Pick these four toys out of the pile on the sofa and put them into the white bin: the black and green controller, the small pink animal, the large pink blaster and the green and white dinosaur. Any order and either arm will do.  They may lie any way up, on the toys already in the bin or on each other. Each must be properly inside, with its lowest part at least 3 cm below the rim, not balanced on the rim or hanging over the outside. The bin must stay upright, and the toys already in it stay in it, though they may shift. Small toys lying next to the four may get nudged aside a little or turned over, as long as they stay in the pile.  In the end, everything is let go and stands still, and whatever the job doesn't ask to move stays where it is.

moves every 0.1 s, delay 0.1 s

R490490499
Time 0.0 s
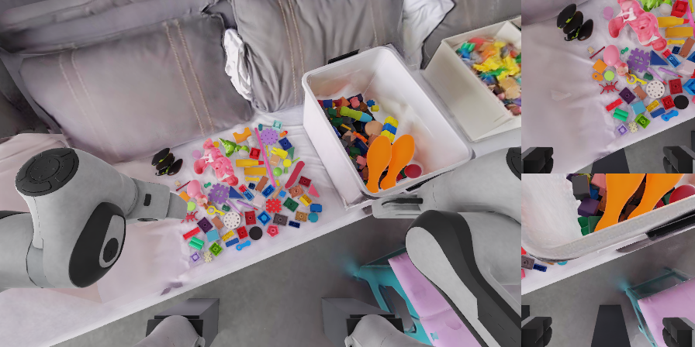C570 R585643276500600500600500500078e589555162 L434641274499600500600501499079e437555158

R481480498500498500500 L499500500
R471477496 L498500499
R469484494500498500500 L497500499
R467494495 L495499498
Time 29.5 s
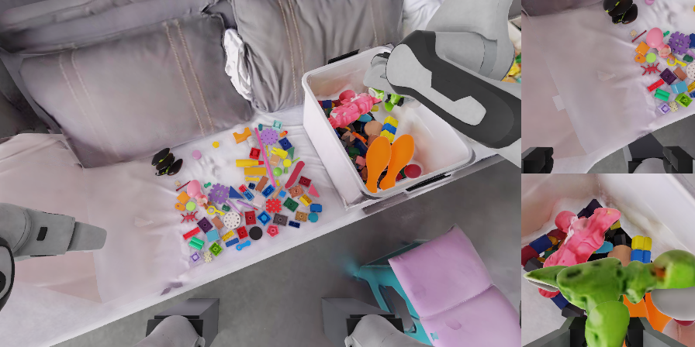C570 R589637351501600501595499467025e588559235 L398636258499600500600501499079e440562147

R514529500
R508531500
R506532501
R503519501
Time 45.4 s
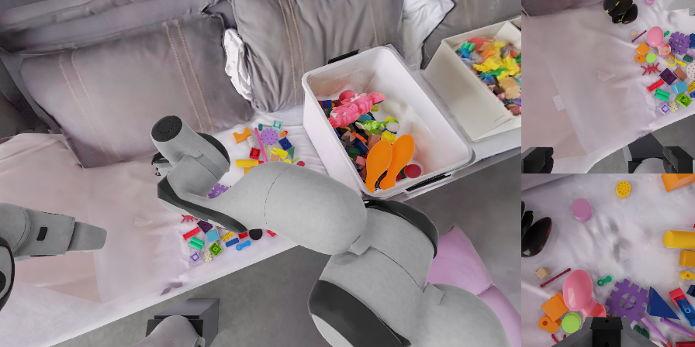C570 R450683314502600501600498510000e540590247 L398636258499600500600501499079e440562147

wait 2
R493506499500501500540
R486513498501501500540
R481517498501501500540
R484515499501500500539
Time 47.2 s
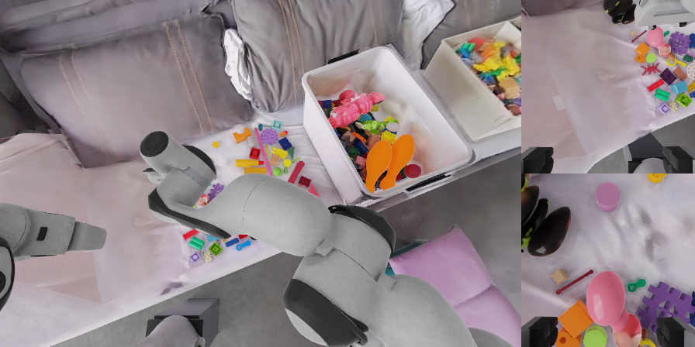C570 R439693312500600503600499508071e532602247 L398636258499600500600501499079e440562147

hold
hold
R499514500
R498527501501499500500
R498522502
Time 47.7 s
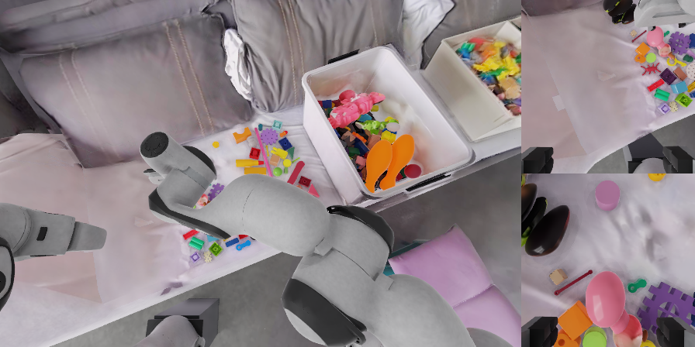C570 R439697312501600504600499508071e532603247 L398636258499600500600501499079e440562147

R498516502
R499511501
R500519500
R499514501
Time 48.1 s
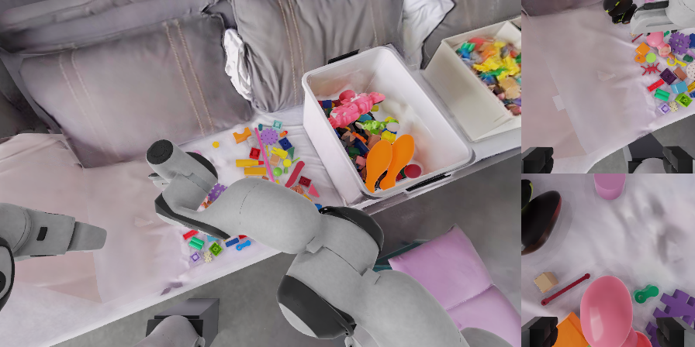C570 R438706312501600504600499509071e530609248 L398636258499600500600501499079e440562147

R499507502
R499505501
R500510500
R500510501
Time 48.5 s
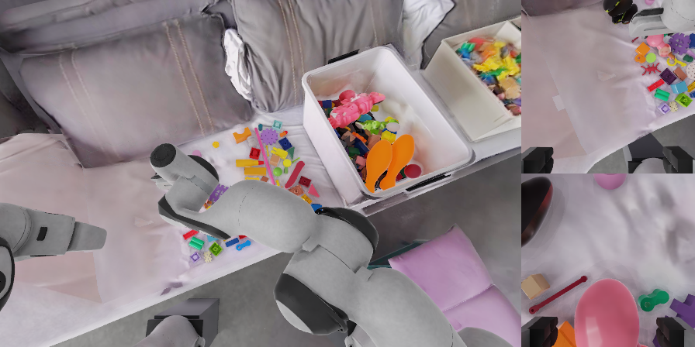C570 R438709312501600504600499509071e530611249 L398636258499600500600501499079e440562147

R500507501
R499506501
R499507501
R499506501
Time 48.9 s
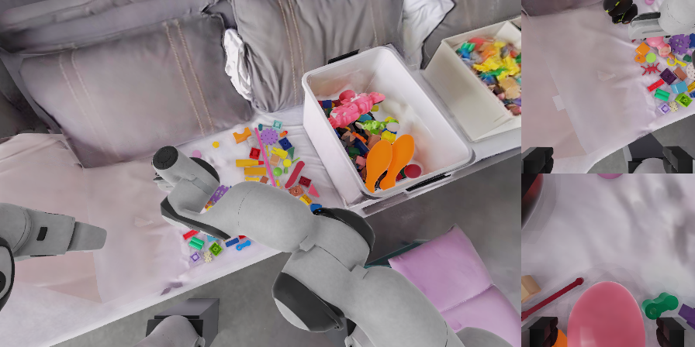C570 R438713312501600504600499509071e529614249 L398636258499600500600501499079e440562147

R500503501
hold
hold
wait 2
R500500500500500500460
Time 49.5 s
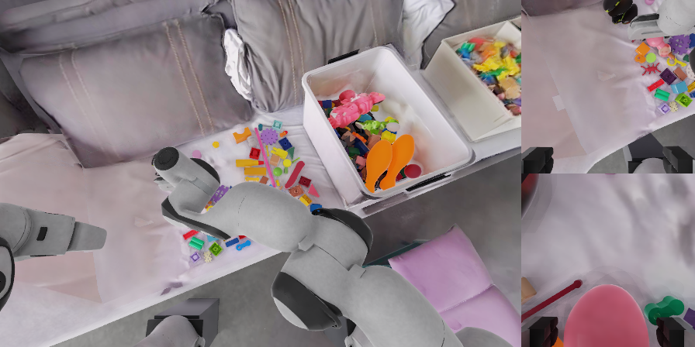C570 R438714313500600505600499509071e529615249 L398636258499600500600501499079e440562147

R500500500500500500460
R500500500500500500460
R500500500500500500460
R500500500500500500460
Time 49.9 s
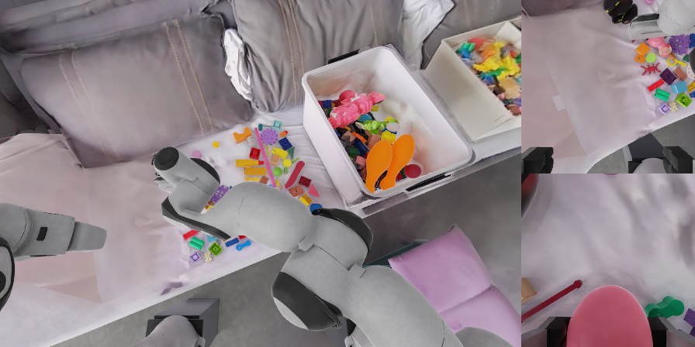C570 R438714313500600505600499509051e529615249 L398636258499600500600501499079e440562147

R500500500500500500460
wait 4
R500485500
R500471500
R507454499
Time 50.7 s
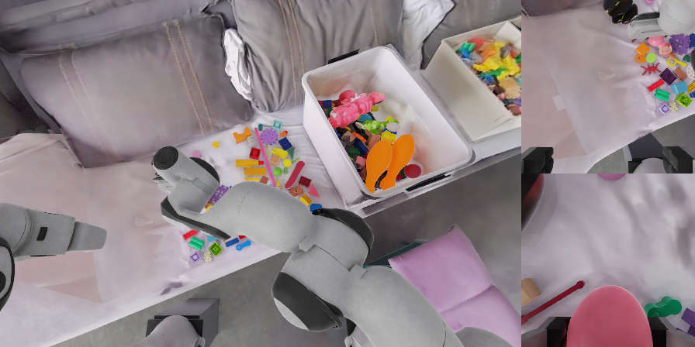C570 R438708313500600505600499509051e530610248 L398636258499600500600501499079e440562147

R514449499
R527453501499501500490
R535458502499502500490
R543465502499502500490
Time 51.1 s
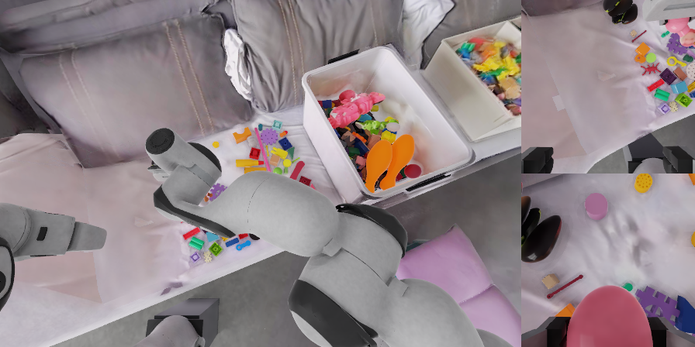C570 R445690314501600505600499507051e536596247 L398636258499600500600501499079e440562147

R546469502499502500490
R547471502499502500490
R547470503500502501490
R546469503500503501490
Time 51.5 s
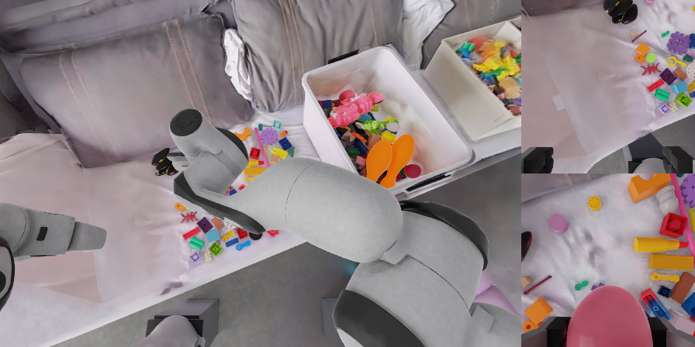C570 R464676317501600504600498504051e548579243 L398636258499600500600501499079e440562147

R546470502
R545470502500502500490
R546470502499502500490
R547469503499502500490
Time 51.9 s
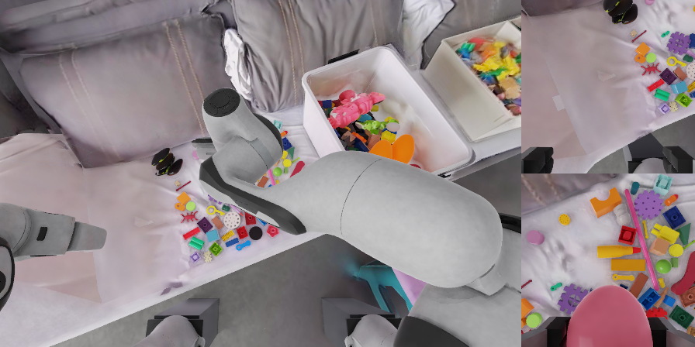C570 R486661320501600505600499499051e560565236 L398636258499600500600501499079e440562147

R547470503500502500490
R543472502500502500490
R539474501500502500490
R533479502
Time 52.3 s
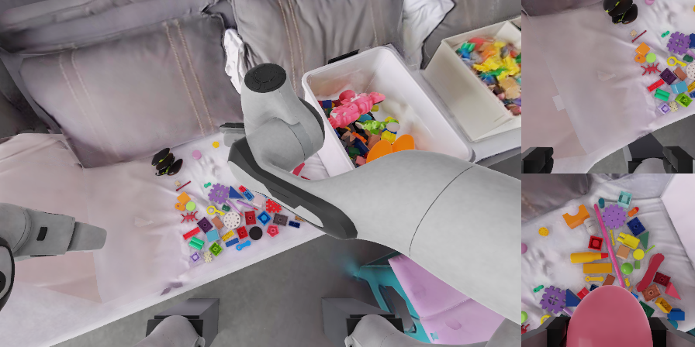C570 R503649322501600505600499496051e569558229 L398636258499600500600501499079e440562147

R530482502499501500490
R528485501499502500490
R529484502
R530486501500501500490
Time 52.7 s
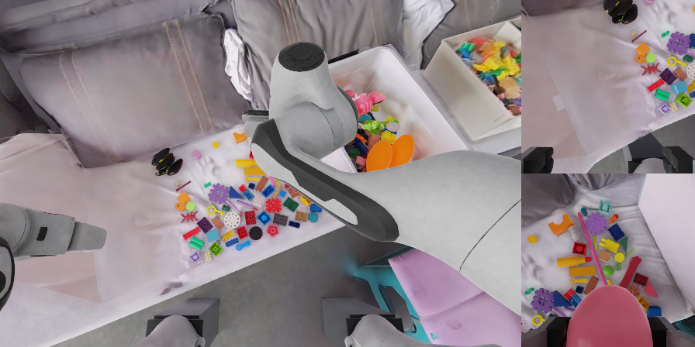C570 R516641324501600504600499493051e574555224 L398636258499600500600501499079e440562147

R530487501
R531489502500501500490
R531489502500502500490
R532491502
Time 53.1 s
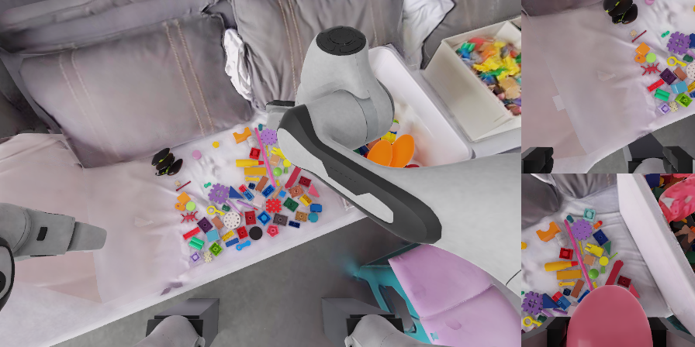C570 R529636326501600505600499491051e578553219 L398636258499600500600501499079e440562147

R532492501499501499490
R532494502
R532494502500501500490
R532496502500502500490
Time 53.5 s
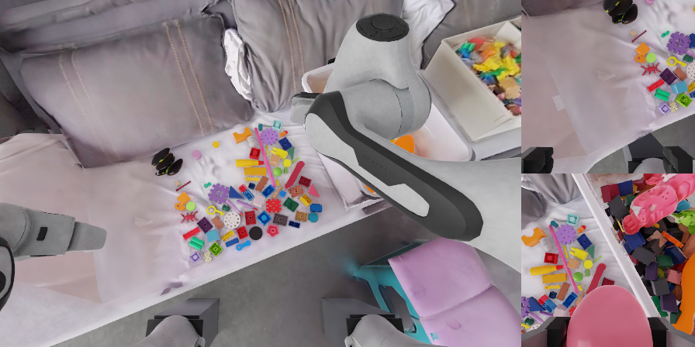C570 R544632328502600504599499489051e581551216 L398636258499600500600501499079e440562147

R533498502
R532500503500501500490
R533500502500502500490
R533501502
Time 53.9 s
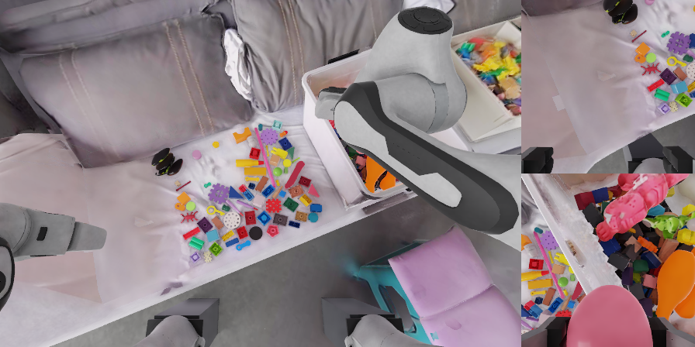C570 R557632330502600504599499486051e584551215 L398636258499600500600501499079e440562147

R532502502500501500490
R532504503
R532505503500501500490
R531505503
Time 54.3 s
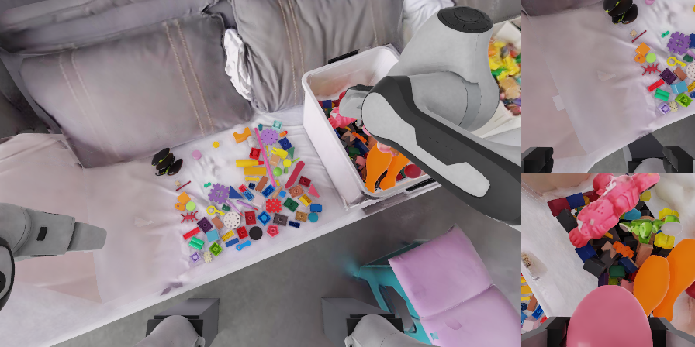C570 R573633331502600504599499484051e586551215 L398636258499600500600501499079e440562147

R531505504500501500490
R531507504500502500490
R531510504
R529515504500502500490
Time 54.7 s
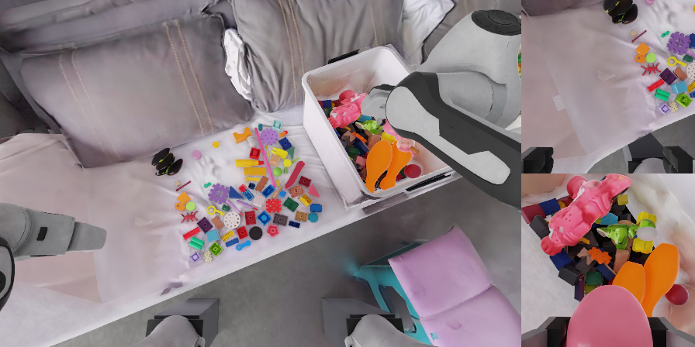C570 R585635333502600504598499481051e588551216 L398636258499600500600501499079e440562147

R526519503
R522524502
R518527502
R509517501
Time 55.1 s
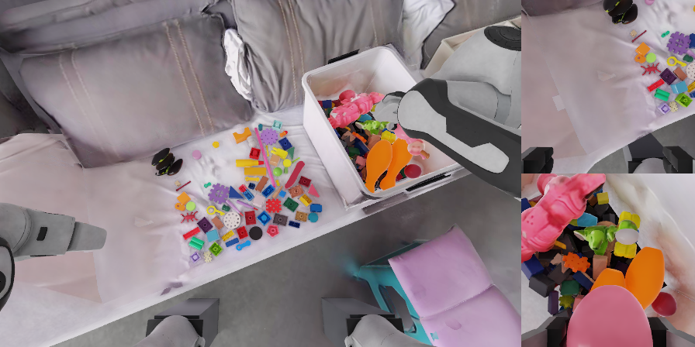C570 R596644334502600504598499480051e589552220 L398636258499600500600501499079e440562147

R505516501
R503516500
R505522500
R503513500
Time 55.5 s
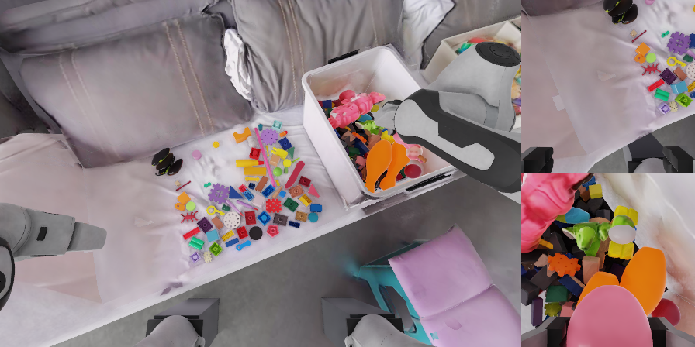C570 R599653335502600504598499480051e589554224 L398636258499600500600501499079e440562147

R500507500
R500508499
R500512499
R500510500
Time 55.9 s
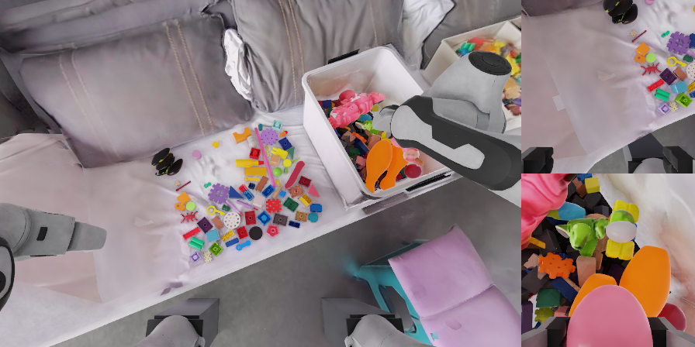C570 R600656335502600504598499480051e589554226 L398636258499600500600501499079e440562147

R500507500
R500507499
R500509499
R500508500
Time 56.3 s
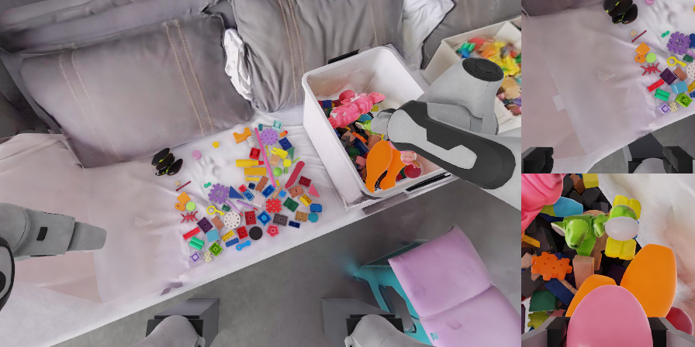C570 R600659335502600504598499480051e589555227 L398636258499600500600501499079e440562147

R500504500
hold
hold
hold
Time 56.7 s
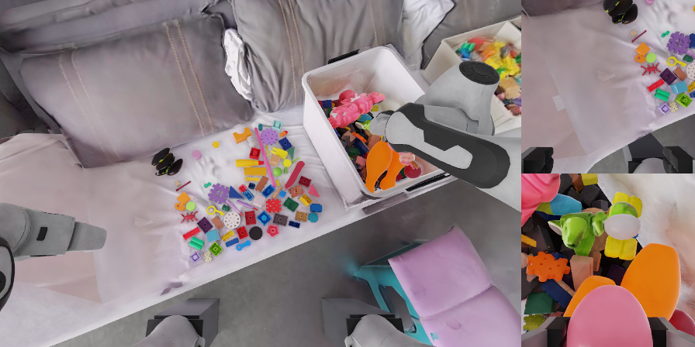C570 R600660335502600504598499480051e589555228 L398636258499600500600501499079e440562147

R499503499
R499506499
R500508500
R500508501
R500507501
R500504500
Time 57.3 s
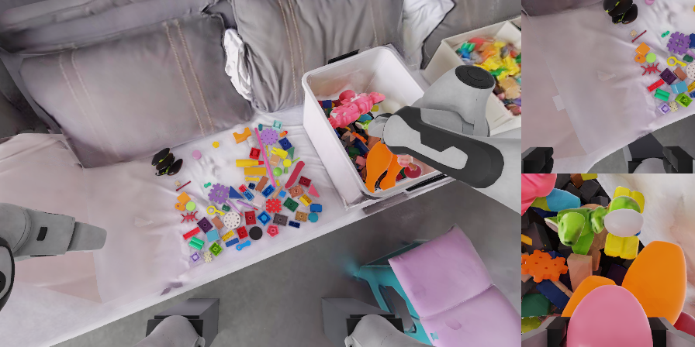C570 R600663335502600504598499480051e589556229 L398636258499600500600501499079e440562147

R500505500
R500507500
R500509500
R500509501
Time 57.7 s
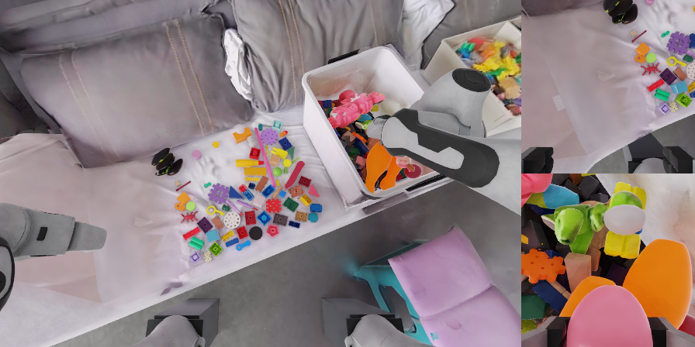C570 R600665335502600504598499480051e589556230 L398636258499600500600501499079e440562147

R500500500
R500500500
hold
hold
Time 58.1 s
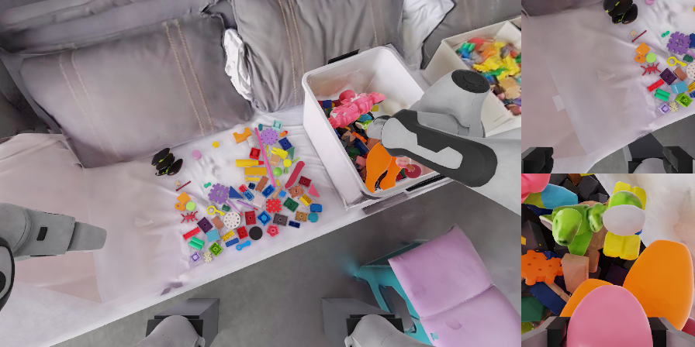C570 R600666335502600505598499480051e589557231 L398636258499600500600501499079e440562147

hold
hold
R500501500500500500528 L504507510501501504500
R500501500500500500528 L508514521502503509500
R500489500500500500527 L512521529503503510500
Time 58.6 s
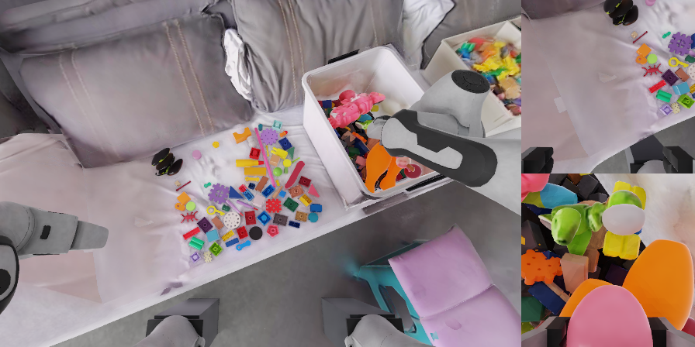C570 R600666335502600504598499480061e589556230 L398637261495600501600505497079e440561149

R500477500500500500507 L511521529503503509500
R500465499 L508517527503503509500
R500464499 L510517526502503509500
R501479500 L507511516501501505500
